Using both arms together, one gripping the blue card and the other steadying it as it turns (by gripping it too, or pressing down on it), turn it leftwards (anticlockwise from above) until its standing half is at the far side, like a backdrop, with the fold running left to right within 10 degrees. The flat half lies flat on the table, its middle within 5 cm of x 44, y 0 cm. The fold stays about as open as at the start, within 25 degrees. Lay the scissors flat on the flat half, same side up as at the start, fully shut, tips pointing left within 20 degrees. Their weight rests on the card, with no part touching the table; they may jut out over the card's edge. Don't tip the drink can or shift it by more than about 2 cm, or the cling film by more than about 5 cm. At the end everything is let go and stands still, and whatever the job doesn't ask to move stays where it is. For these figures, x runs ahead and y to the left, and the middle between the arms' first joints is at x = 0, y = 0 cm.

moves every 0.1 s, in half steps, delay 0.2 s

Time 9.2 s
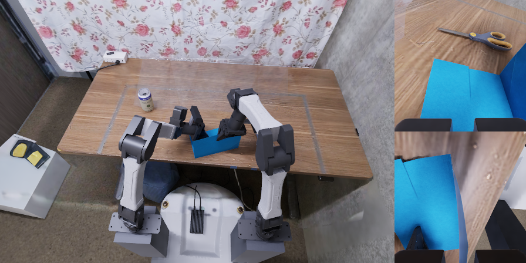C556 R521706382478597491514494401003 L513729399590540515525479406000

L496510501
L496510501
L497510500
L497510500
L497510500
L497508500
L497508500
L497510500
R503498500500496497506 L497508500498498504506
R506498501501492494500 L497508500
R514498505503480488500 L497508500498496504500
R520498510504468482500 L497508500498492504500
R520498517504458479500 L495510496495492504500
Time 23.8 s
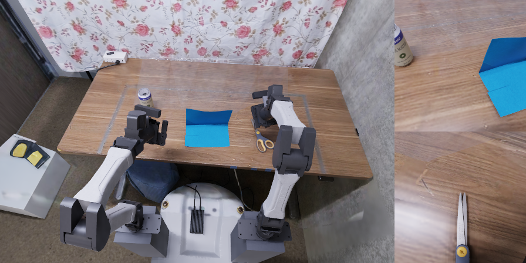C556 R574716405491589544598500520048 L457694382524558578595501470074

R500506500 L498506497
R502512499 L498506497
R503528498 L498506497
R504542495 L498506497
R505548496 L498506497
R504544502 L498506497
R503536508 L499506496
R503526510 L500506497
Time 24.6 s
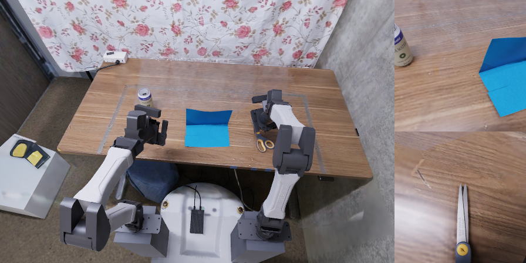C556 R574723403491590543598501519048 L457694382524558578595501470074

R502528509 L499504498
R502530506
R502534503
R503536500
R502538499
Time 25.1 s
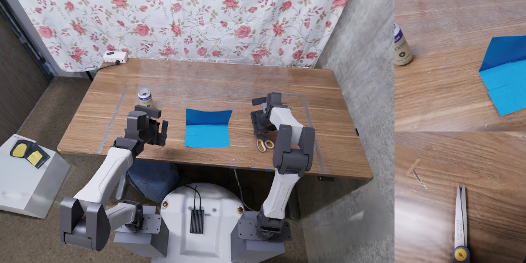C556 R575725404491589546598500519048 L457695382524558578595501470074

R502540499
R499536498
R499532498
R499530498
R499530498494498502500
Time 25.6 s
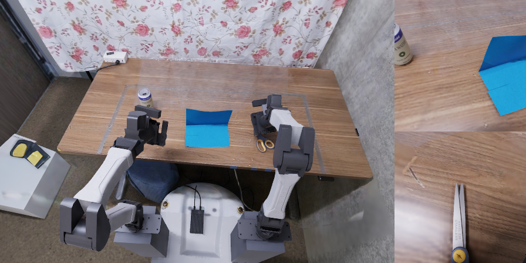C556 R575726404492588547598500518048 L457695382524558578595501470074

R498530497494498502500
R498530497494498502500
R498530497494498502500
R496524495494498502500
R498514497
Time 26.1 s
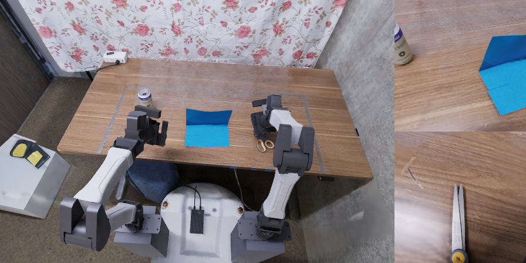C556 R575729404491589545598500518048 L457695382524558578595501470074

hold
hold
hold
R500498500500498500460
R500498500500498500460
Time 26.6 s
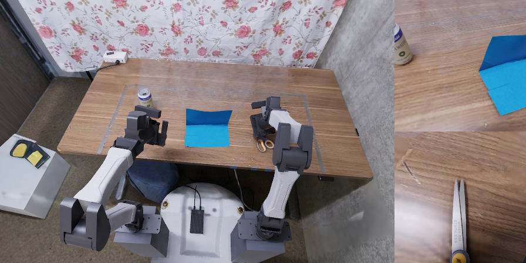C556 R575730403491589544598500519048 L457695382524558578595501470074

R500498500500500500466
R499498498500500500480
R499498498500500500480
R499498498500500500480
R499488498
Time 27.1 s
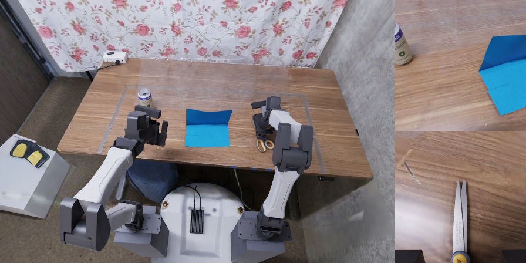C556 R575730403491589544598500519021 L457695382524558578595501470074

R499478498
R499456498500498500490
R499432496500496500490
R500420490500484500490
R500410487502474499490
R494414479503460500490
R487418472503452500490
R476424471504446502490
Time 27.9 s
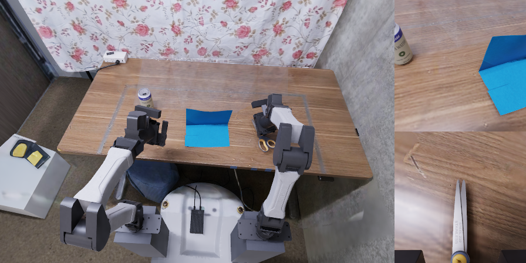C556 R576725401489591539596500528021 L457695382524558578595501470074

R468428471504442502490
R458430477505442504490
R448430481507440502490
R435430486507440502490
R420432487508438504490
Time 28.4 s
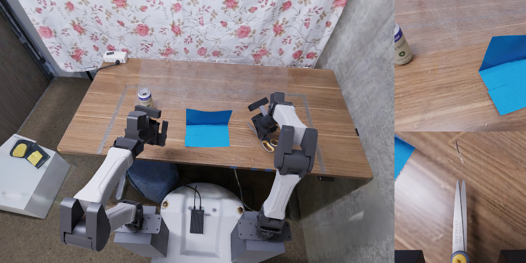C556 R572720394476593529581502559021 L457695382524558578595501470074

R407436492509440506490
R401440491509440506490
R398446497509446506490
R396448501510450507490
R412454503510460507490
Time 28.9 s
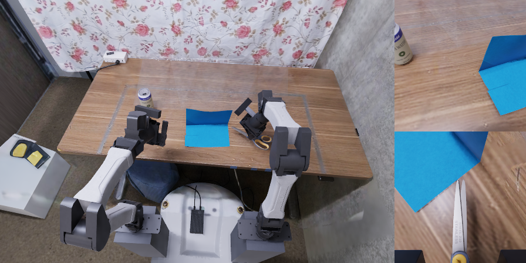C556 R556717393467593518555503584021 L457695382524558578595501470074

R414464505508464507490
R412474506506466508490
R404480509503464508490
R397492509502464509490
R397500509499464508490
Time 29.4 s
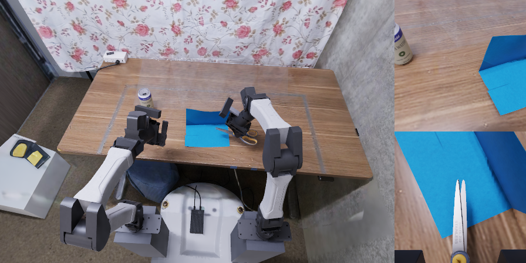C556 R540714394461591514533500594021 L457695382524558578595501470074

R405500506499466508490
R425494506499474508490
R435492504499478508490
R444490502500480507490
R447492502499482506490
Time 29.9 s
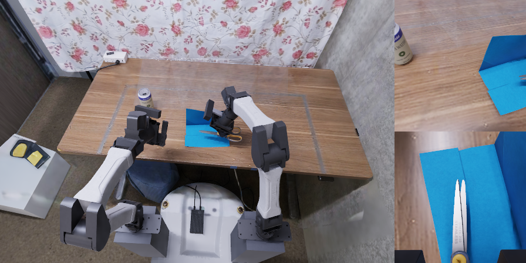C556 R526717396458590507517501599021 L457695382524558578595501470074

R449494498499482506490
R453492498498484507490
R460490497498488507490
R464488499498488507490
R466488498499490506490
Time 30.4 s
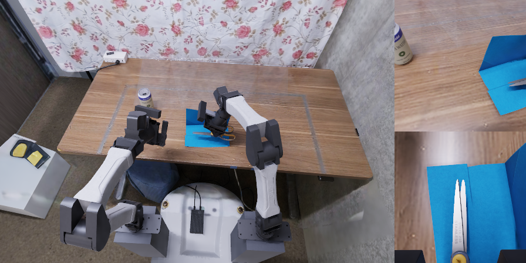C556 R519719397457590503508501600021 L457695382524558578595501470074

R465488496499490506490
R464490495499490506490
R469488498499490506490
R476486498499492506490
R480486497499494506490
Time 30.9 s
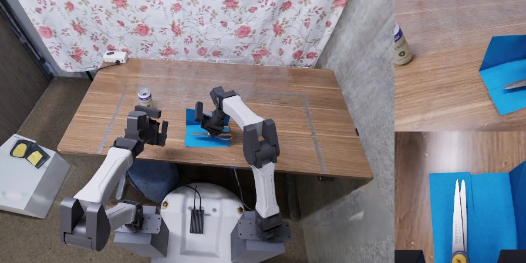C556 R516719398456590501504501600021 L457695382524558578595501470074

R482484493498496504490
R484484495496496505490
R484484495498496504490
R484488495
R490494493
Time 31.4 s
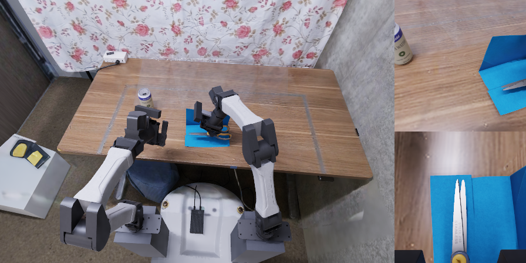C556 R515718398455589501503501600021 L457695382524558578595501470074

R494496495
hold
R502496503
R502498503
hold
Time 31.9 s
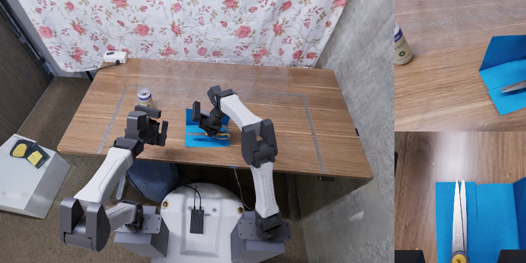C556 R514717397454589499501502600021 L457695382524558578595501470074

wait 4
R501506504
R501514504
R499530506
R499542508
R499550508
R499556506
R499552506
R499544506
R499540508
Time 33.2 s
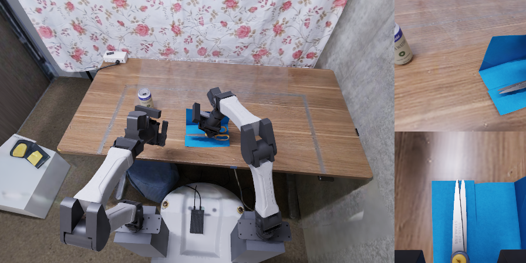C556 R513723398455589499501502600021 L457695382524558578595501470074

R499540506
R499542506
R501540502
R501534502
R501528502
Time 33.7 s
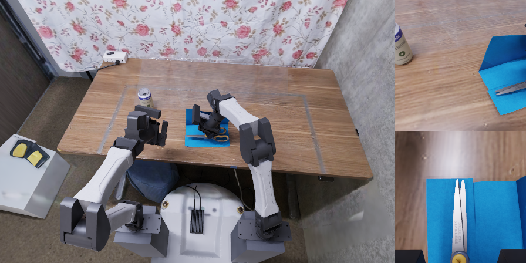C556 R513726399454589499501501600021 L457695382524558578595501470074

R500524500
R502524499
R502524499
R502520499
R500514500
